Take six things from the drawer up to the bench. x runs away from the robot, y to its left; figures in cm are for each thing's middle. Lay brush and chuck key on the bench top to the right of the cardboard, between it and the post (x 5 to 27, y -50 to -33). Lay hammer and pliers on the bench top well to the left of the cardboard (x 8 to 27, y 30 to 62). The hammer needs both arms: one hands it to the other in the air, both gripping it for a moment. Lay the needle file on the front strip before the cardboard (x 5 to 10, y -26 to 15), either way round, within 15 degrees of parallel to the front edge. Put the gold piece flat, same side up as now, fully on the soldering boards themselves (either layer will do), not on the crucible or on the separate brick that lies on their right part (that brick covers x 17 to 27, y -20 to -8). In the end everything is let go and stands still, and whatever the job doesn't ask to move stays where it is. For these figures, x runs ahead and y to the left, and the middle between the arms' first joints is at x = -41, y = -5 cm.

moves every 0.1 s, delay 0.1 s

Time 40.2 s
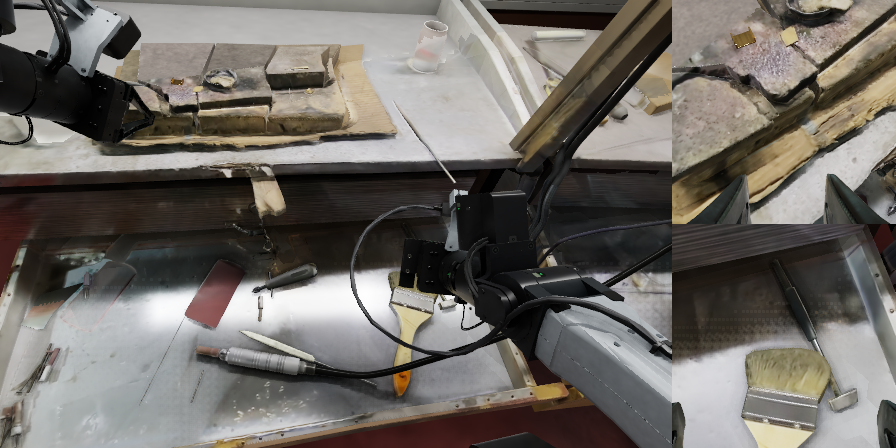C554 R547623323504579561600501493094 L440583346527571565591504458039

R504536495500510499500 L506503464501515499500
R505535495500511498500 L508503463502516498505
R504536499503511498500 L509506460501518498505
R504545496501512498500 L507510454500519498500
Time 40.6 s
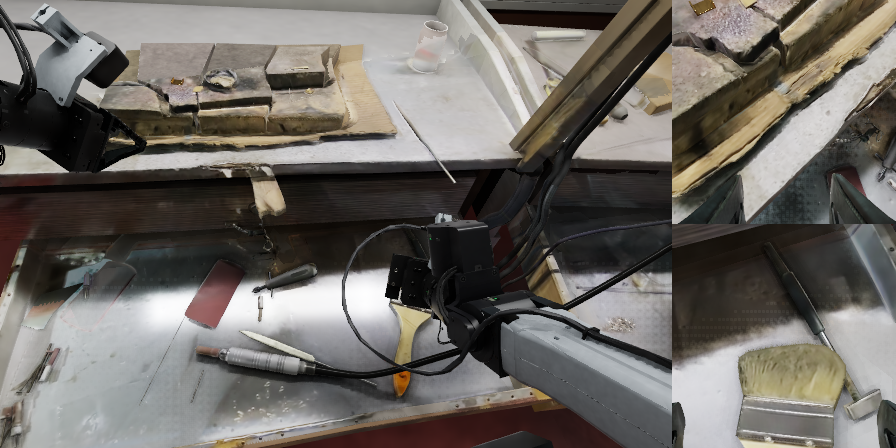C554 R547634324508576564599501486094 L439585337537571560584504445044

R507536492499510498500 L508505464502516498500
R507519493499508498500 L509505462503518498500
R506505497501506499500 L509507456502520498500
R505501499501504499500 L508509454502520498500
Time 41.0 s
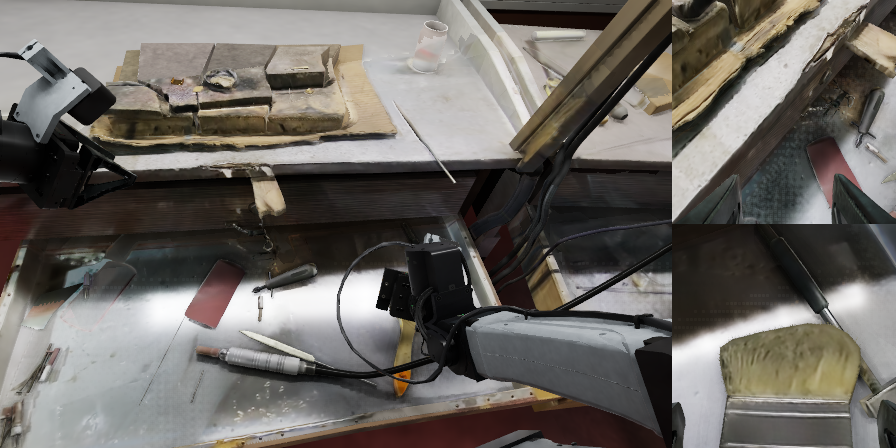C554 R547645323513577563598500480094 L439589327546572553575501433045

R504502498501503499500 L508506457504521498500
R504502497500503499500 L509504459504521499500
R504503497500503499500 L508502463504520499500
R503502498 L508500473505516499500
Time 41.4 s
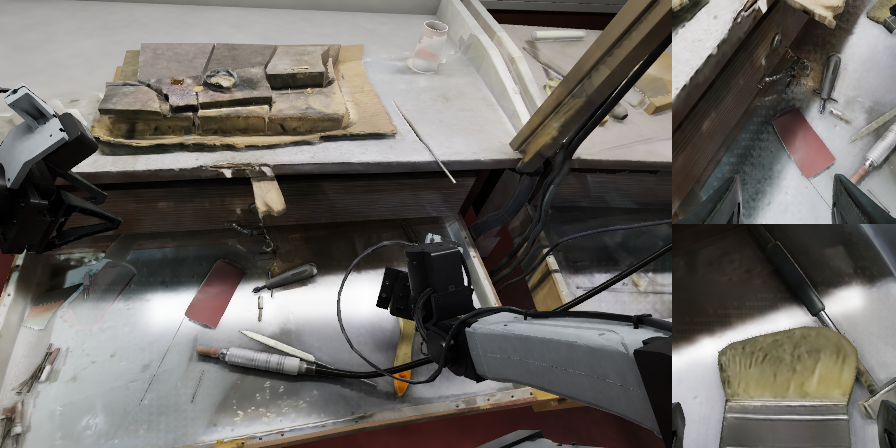C554 R547644323514576563598500478094 L438593315555572541562498421045

R502502498 L508498477505514499500
L508498478503512499500
L507498479502511499500
L505498483503509499500
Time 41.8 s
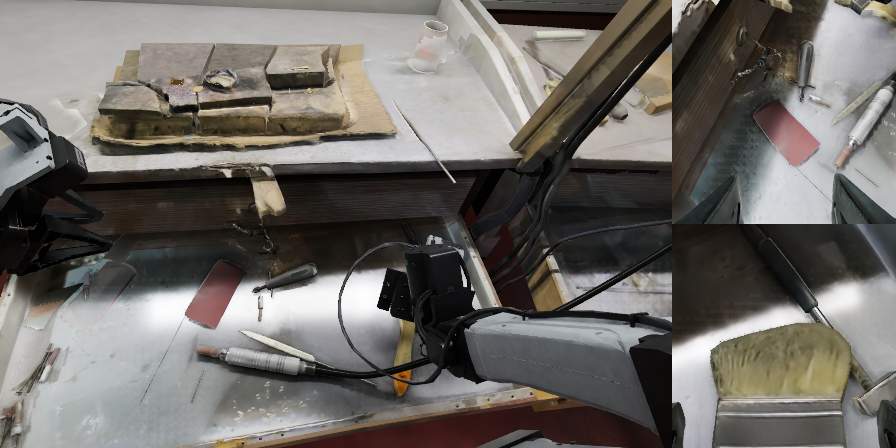C554 R548645322516576563597499476094 L439593309559573535550500414045

L504497485503508499500
L504497486502507499500
L505497486501507498500
L504497487501506499500
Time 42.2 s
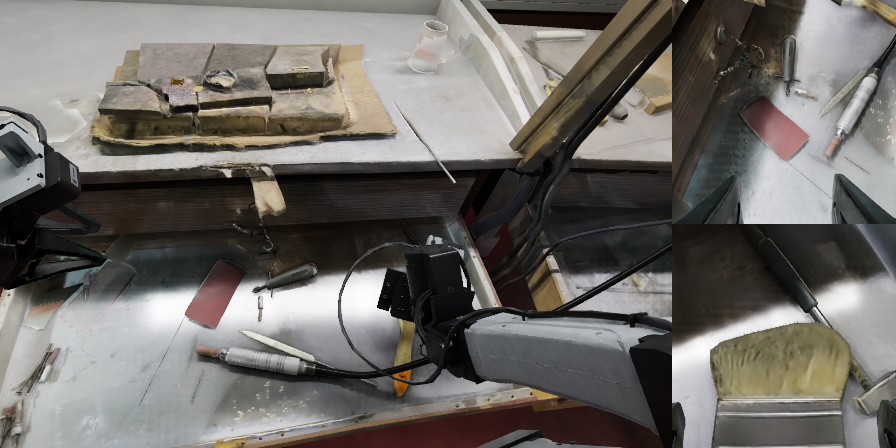C554 R548645322516576563597499476094 L439593305561573530543501410045

L503497491501505499500
L503497494501503499500
L502497496
L502498496
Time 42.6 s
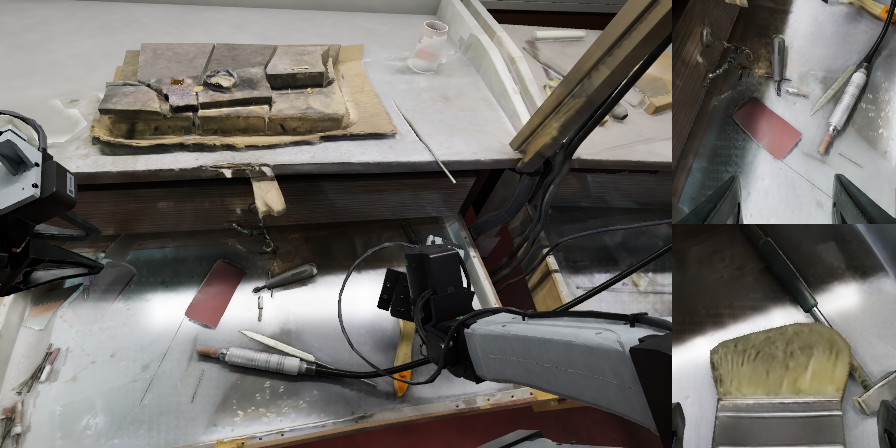C554 R548645322516576563597499476094 L440593303563573528539502408045

L502498496
L502498496
L502498497
L502498498
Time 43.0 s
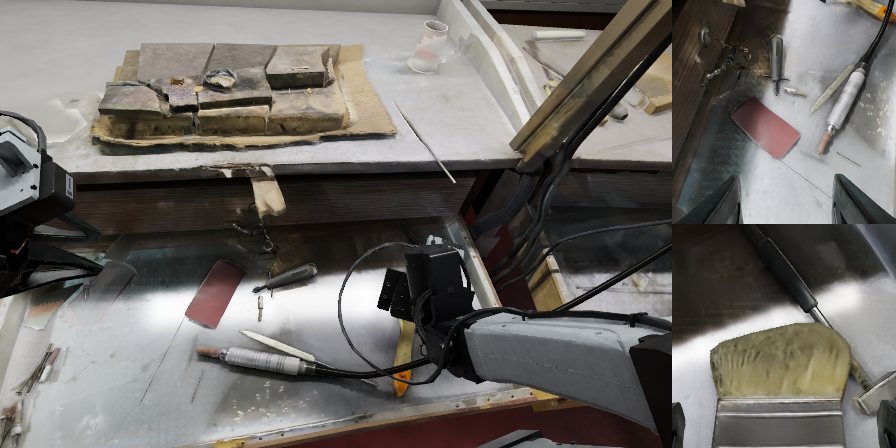C554 R548645322516576563597499476094 L440593302563573528539502408045

L502498499
L501498499
L501498499
hold
